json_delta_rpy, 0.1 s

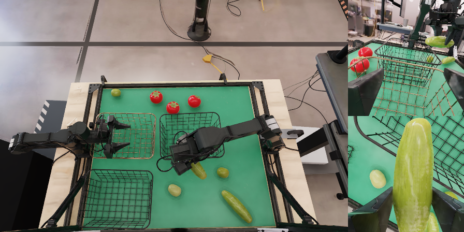R -107 -57 173, -2 10 -99, 54 -84 -10, 45. L 13 216 164, 5 -100 -7, -98 -6 17, 80. Camera -309 12 1033, 43 0 -90, -2 -100 -1

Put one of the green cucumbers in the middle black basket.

{"right": {"position": {"x": 13.3, "y": 2.8, "z": 0.2}, "rotation": {"roll": 0.2, "pitch": 0.4, "yaw": 1.2}, "grip": 0.29}}
